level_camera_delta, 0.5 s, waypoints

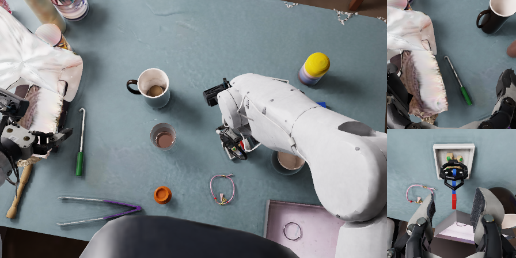R 118 949 199, 5 100 -8, 91 -1 42, 51. L -326 817 223, 34 59 73, 91 -1 -42, 120. Camera 1039, 0 97 23, 100 0 0

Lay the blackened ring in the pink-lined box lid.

R491525523547501523501
